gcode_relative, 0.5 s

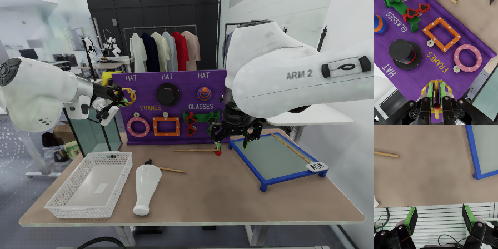R 357 -146 232, 18 0 -98, 0 -100 0, 76. L 556 252 323, 77 -36 -52, -15 69 -71, 9. Camera -74 -17 558, 88 2 -48, 1 -100 -4

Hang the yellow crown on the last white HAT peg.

T1 G91 G1 X0.0 Y0.0 Z0.0 A0.1 B0.0 C0.0 S76.3
T2 G91 G1 X44.7 Y-1.0 Z-10.4 A1.5 B-0.5 C-1.0 S0.1
